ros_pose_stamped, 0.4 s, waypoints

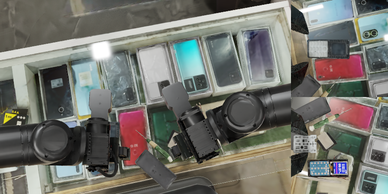R 231 -121 66, 0 1 -100, 24 -97 -1, 38. L 254 84 49, 0 1 -100, -21 -98 -1, 60. Camera 156 3 1054, 22 -5 -97, -20 -98 0
right_pose: {position: {x: 0.2306, y: -0.1207, z: 0.0663}, orientation: {x: -0.993, y: -0.119, z: 0.001, w: 0.003}}
right_gripper: {position: 0.0376}
left_pose: {position: {x: 0.2540, y: 0.0841, z: 0.0490}, orientation: {x: -0.994, y: 0.106, z: 0.001, w: 0.004}}
left_gripper: {position: 0.0603}

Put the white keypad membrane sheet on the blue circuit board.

right_pose: {position: {x: 0.2244, y: -0.1238, z: 0.0680}, orientation: {x: -0.991, y: -0.132, z: 0.001, w: 0.003}}
right_gripper: {position: 0.0316}
